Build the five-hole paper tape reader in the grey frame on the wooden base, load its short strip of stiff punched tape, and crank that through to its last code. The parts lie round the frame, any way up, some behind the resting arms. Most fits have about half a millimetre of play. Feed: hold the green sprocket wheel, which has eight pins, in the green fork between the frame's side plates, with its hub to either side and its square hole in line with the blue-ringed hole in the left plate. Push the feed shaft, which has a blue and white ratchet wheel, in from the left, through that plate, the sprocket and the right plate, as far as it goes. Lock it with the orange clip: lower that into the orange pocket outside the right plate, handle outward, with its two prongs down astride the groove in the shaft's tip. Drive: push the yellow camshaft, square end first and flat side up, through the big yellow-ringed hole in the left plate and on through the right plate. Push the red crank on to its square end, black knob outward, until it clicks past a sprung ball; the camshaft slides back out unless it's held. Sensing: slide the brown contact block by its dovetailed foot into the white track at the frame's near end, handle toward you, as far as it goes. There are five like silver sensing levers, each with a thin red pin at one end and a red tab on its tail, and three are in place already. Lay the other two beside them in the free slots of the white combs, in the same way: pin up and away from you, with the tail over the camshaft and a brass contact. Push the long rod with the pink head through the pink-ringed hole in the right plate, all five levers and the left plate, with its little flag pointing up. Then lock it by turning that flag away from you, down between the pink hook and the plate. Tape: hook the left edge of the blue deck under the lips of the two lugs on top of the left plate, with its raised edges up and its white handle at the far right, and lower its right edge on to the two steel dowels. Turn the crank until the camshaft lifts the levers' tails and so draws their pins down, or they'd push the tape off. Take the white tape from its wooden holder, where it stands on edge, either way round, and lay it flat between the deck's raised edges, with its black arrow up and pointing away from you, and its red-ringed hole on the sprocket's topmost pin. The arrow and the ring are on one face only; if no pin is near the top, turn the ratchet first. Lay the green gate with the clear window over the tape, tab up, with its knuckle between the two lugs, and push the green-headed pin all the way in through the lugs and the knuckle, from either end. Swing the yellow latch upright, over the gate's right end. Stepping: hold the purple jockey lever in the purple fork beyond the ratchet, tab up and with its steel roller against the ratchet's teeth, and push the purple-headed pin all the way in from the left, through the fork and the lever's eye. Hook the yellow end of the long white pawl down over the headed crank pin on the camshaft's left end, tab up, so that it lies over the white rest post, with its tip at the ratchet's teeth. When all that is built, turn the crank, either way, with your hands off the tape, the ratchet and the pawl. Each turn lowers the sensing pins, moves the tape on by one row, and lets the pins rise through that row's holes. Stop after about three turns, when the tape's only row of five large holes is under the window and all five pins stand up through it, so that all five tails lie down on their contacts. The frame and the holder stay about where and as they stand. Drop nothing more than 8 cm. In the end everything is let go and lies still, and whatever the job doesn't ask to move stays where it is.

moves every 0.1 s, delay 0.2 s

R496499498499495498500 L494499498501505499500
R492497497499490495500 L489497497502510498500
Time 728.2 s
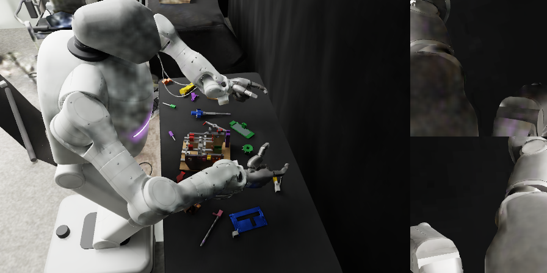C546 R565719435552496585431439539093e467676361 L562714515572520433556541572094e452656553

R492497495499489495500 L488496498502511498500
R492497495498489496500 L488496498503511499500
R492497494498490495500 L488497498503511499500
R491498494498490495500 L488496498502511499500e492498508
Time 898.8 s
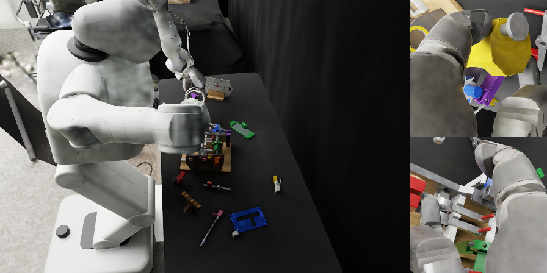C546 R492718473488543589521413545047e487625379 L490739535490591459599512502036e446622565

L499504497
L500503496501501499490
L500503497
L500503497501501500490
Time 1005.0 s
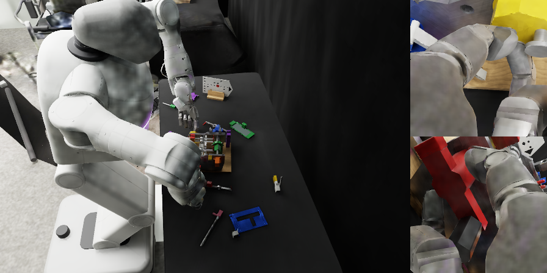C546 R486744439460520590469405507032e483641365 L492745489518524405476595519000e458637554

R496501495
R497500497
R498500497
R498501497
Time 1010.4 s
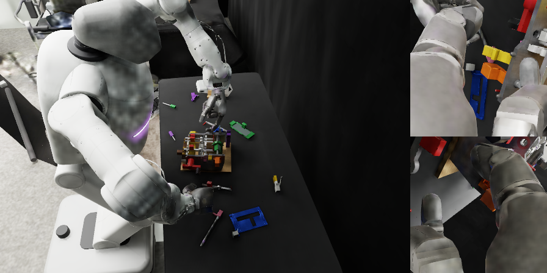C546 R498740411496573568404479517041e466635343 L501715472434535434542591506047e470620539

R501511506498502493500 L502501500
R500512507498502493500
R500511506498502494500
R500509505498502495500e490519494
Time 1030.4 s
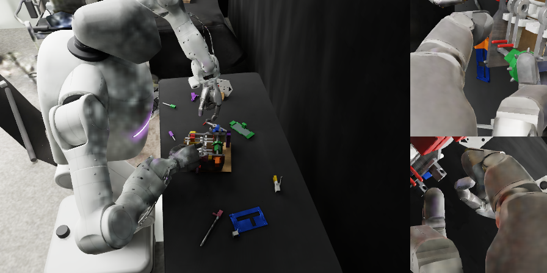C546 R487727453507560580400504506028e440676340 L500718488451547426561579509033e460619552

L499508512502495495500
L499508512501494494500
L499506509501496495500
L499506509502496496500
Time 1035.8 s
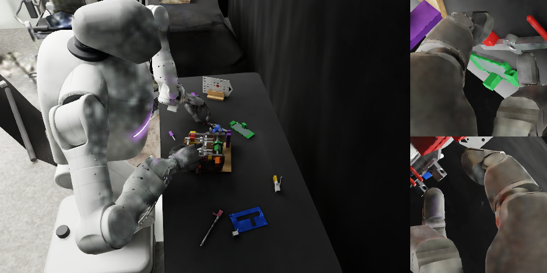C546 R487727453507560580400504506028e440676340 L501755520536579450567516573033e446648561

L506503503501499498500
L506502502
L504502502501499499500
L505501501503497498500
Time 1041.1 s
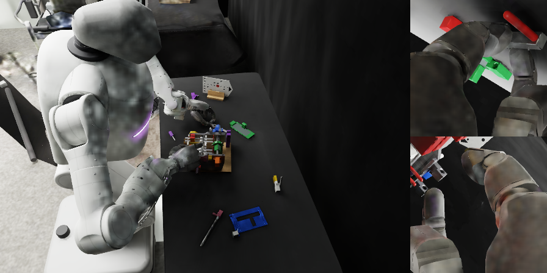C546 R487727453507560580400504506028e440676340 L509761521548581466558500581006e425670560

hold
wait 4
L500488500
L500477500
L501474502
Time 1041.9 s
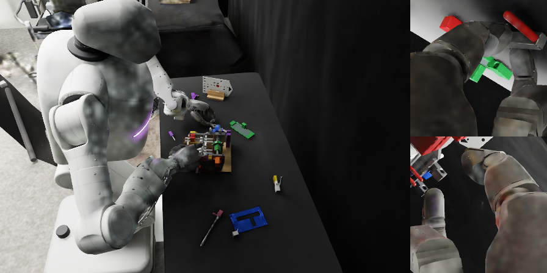C546 R487727453507560580400504506028e440676340 L509760521548581466558500581006e425670560

L501475502
L501486502
L500497501
hold
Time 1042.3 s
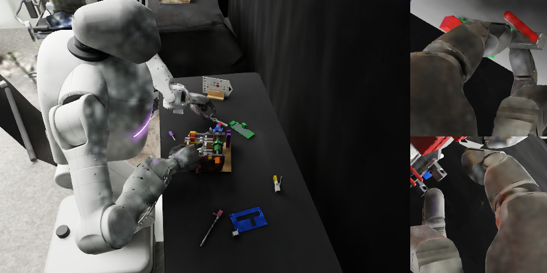C546 R487727453507560580400504506028e440676340 L509750521548581466558500581006e424664564

hold
hold
R504484494500496497512 L510479500500507500497
R508468487500491494512 L520458500500515499497
R508478491500492495506 L517466502500511498497
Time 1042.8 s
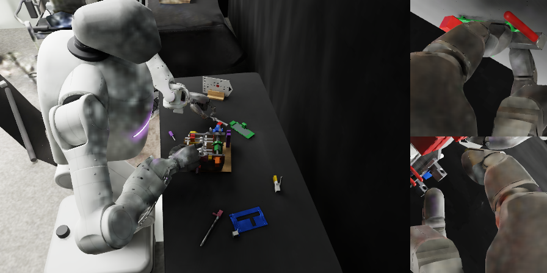C546 R488724452506560580400506503034e440674340 L510747520546581463563500578006e424662566

R505492498500495496500 L508483501500505499497
R503496501499496497500 L505488498500504500497
R503496501499496497500 L505488498500505500497
R504496501500495497500 L506488498499505500497
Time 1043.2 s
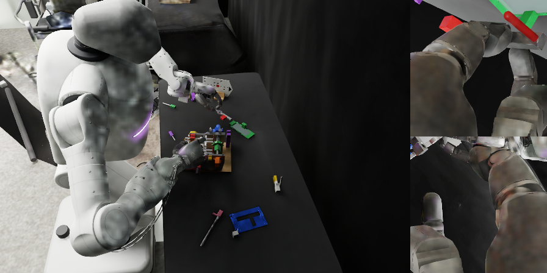C546 R490718450502560580401512494039e440669337 L515736520543580458572498569006e424655569

R504496501500495497500 L506487498499505499497
R503495501500496497500 L505488497500505499497
R503495501499496497500 L505488497500505500497
R504496501499495496500 L506487496500505500497
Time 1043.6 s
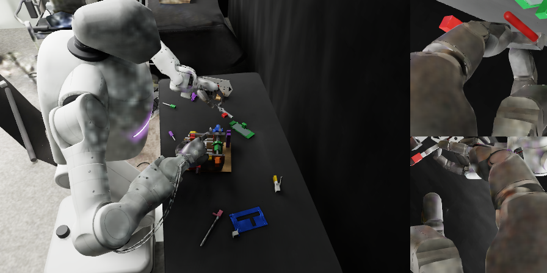C546 R492716450499560580402516487039e441668337 L517731519540580454578498563006e424652570

R504496501499495496500 L506488496499505500497
R503496501499495497500 L505488496499505499497
R503495501499495497500 L505488496500505499497
R504495501499495496500 L506488496500506500497e505491501
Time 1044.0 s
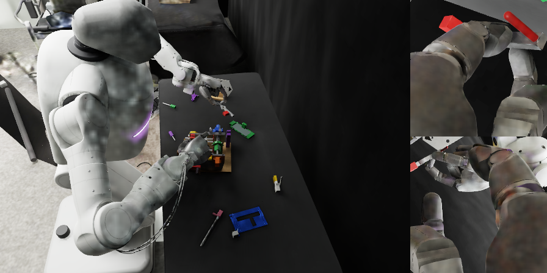C546 R493714451497562579404521479039e442668337 L520725517536579451582497557006e424650571

R503497501499496497500 L505491497499504500497e505493501
R502497501499496498500 L505491497499503500497
R503496501499495497500 L504490495499505500497
R504495501498495496500 L505488494499506499497
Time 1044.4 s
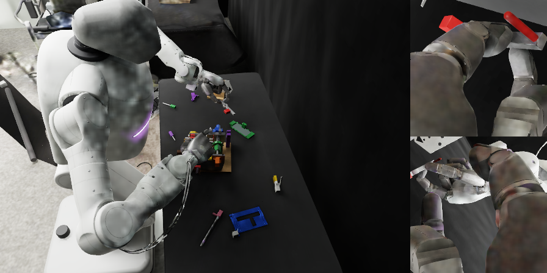C546 R495713451494563577407525473039e443668337 L521721515532579448587498550006e425648571

R503495501498495496500 L505488494500506500497
R503496501499495496500 L506488494500506500497
R503496501499496496500 L506489495499505500497
R503495502498495496500 L505490493499505500497
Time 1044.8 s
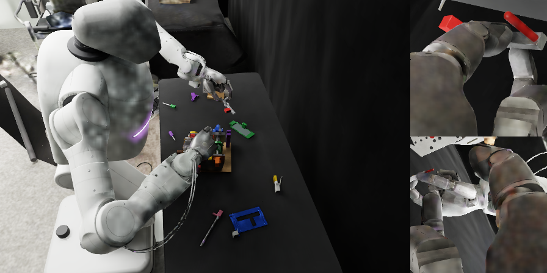C546 R496711451492565575411529465039e445667338 L524716512528579445591497541006e426646571

R504495502497495496500 L504489492499506500497
R504495501498495496500 L504489492499506500497
R503496501498495496500 L505489492499506500497
R504496501497495496500 L505489491499506500497
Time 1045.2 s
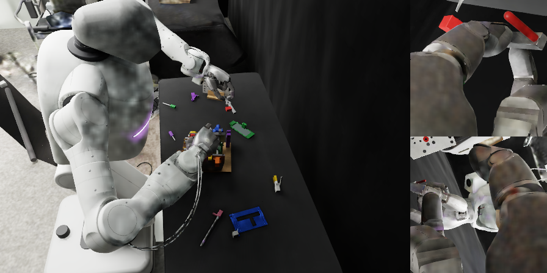C546 R498709452490568572416533458039e447667338 L525712509523578442594497533006e428646571

R503496501498496497500 L504491492499505500497
R503496501498496497500 L504492492499506500497
R503496501497495496500 L504491491499506500497
R504495502497495496500 L504490489499506500497
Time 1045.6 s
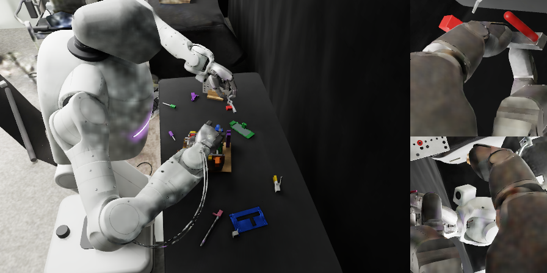C546 R499707452489572569420535451039e449667339 L527708506517578440597497524006e430645570

R504495502497495496500 L504490489498506500497
R503495501497496495500 L504490490498506500497
R502496501498497496500 L503492492499505500497
R502497501498496497500 L503493490499505500497
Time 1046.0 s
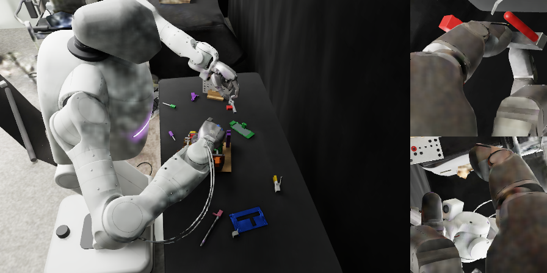C546 R501705453490576565426538444039e451667340 L528704501511577437599498515006e433645569

R503496501497496497500 L503493488499506501497
R504495501497496496500 L503492488499507501497
R504496501497495495500 L503492488499506500497
R503496501496496496500 L503493488499506500497
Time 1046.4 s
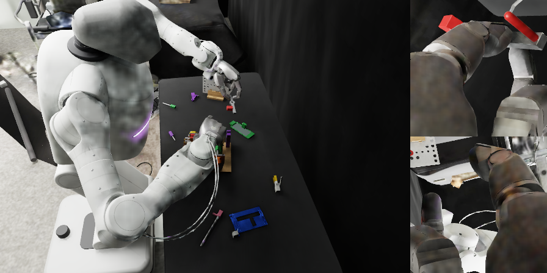C546 R502704453490578562431539439039e452667341 L529702497506576436600499507006e436645568

R502496501497497497500 L503494490499506500497e511495496
R502496502497496496500 L503494489499505500497e511495496
R503497501496496496500 L503493487499505500497
R503496501497497496500 L501494486499506501497
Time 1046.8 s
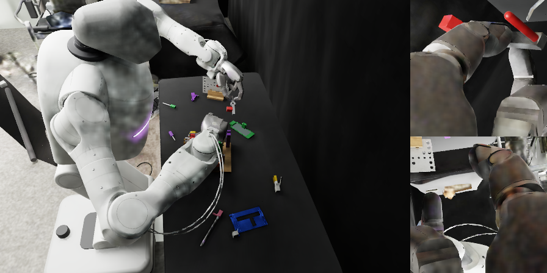C546 R503702453491582556438540432039e455666342 L531699492499576435600498497006e441645566

R503496501497497496500 L501494486499506501497
R503496501496496497500 L502495486499506501497
R503496501496496496500 L502495487499506501497
R501498501498498497500 L501497492499504500497
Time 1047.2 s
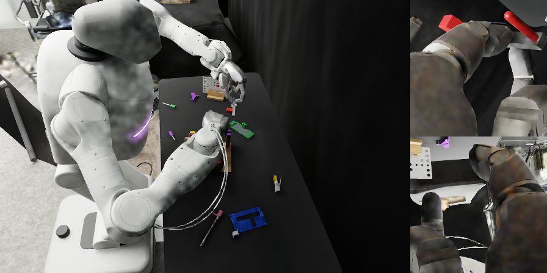C546 R504701454493585552443539428039e457666343 L531697487493575434599500489006e444645564

R501498501498499498500 L500499491499503500497
R502497501497498497500 L500499488499504500497
R502497501497497497500 L500498486499505501497
R502497501497497497500 L499499486500505501497
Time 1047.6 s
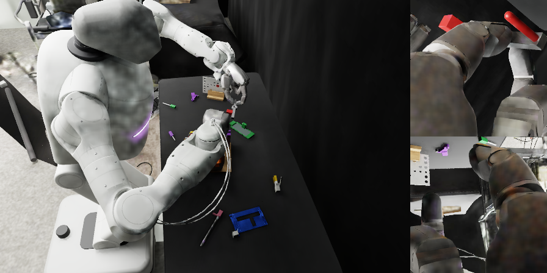C546 R506699454496588547448538424039e459665344 L531696482488574434598500482006e448645561

R503497501497498497500e507492502 L499499485499505500497
R502497501496498497500e507491502 L500499486499505501497
R503496501496497496500 L500499486499505501497
R502498501498498498500 L500499490499503500497
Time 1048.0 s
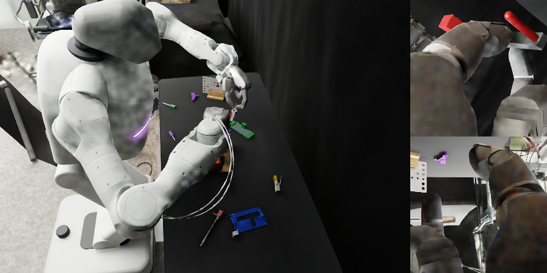C546 R507698454498591542452536420039e461663345 L531696476482573434597501475006e451646558

R504495501494497494500 L500500496
R507491502489494489500
R504493503493495494500
R504493503492496494500
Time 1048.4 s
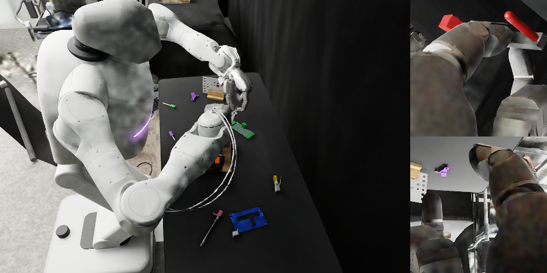C546 R509696455505594533461532414039e465660347 L531696474480572434596501472006e453647556

R508491502488496489500e516481508
R505493502493497493500e511482504
R506493501492498493500
R507492502489497490500
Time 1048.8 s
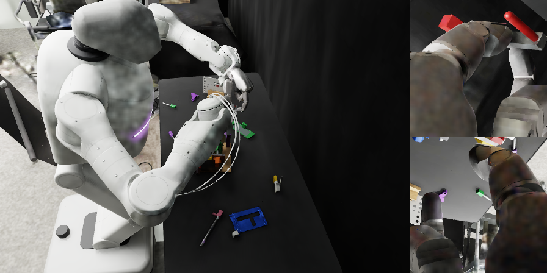C546 R511693456514597522468525409039e470655351 L531696474480572434596501472006e453647556

R504493503493497493500
R503494502493499494500e510477506
R505493501490499492500e512470508
R507491502491499492500
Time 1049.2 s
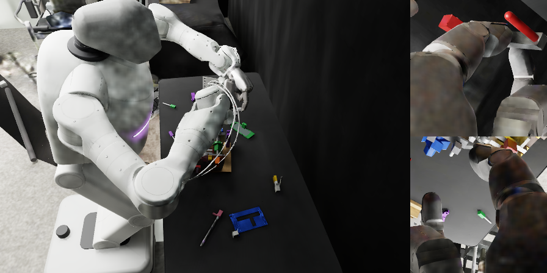C546 R513691456524597509473515405039e474650354 L531696474480572434596501472006e453647556

R505494502492500493500
R504494502492500493500
R504494502493499493500e507473510
R503496501494499494500e505470509
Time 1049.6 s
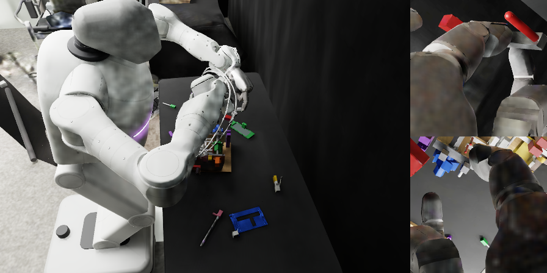C546 R515688457535594496475505403039e478641358 L531696474480572434596501472006e453647556

R504494501494501494500
R503496501494501495500
R503496501495500496500
R503497501496500496500e502478509
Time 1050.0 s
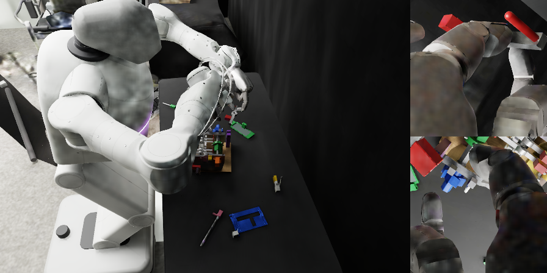C546 R517686457543589487475498403039e480632361 L531696474480572434596501472006e453647556

R502498501496501496500e501476509
R503496501496501496500
R501498501497500498500
R501498500497500498500
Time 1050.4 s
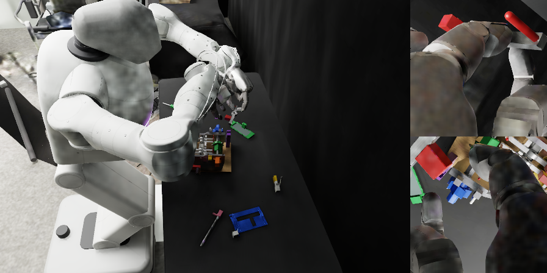C546 R518685458547586481473493404039e481626365 L531696474480572434596501472006e453647556

R502498500497501497500e500486507
R502497501497501497500e500484508
R503496501496500496500
R502497500496501496500
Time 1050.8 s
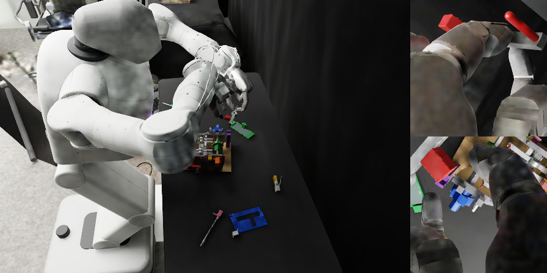C546 R519684458550583477472490404039e482622368 L531696474480572434596501472006e453647556

R502497501497501497500
R502498501497500497500
R502498500497500497500e499487508
Re499489506
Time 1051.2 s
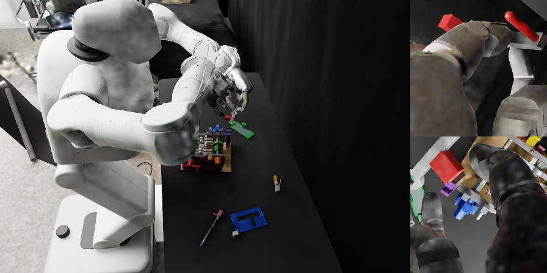C546 R520682458554579472471487405039e482619370 L531696474480572434596501472006e453647556

hold
hold
hold
R500505502500500500495
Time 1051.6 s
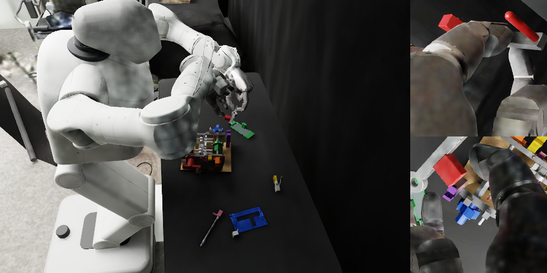C546 R520682458555578471470486406039e482617372 L531696474480572434596501472006e453647556

R501508503499500500495
R500509503
R500508502
R501507502
R501506502e501496505
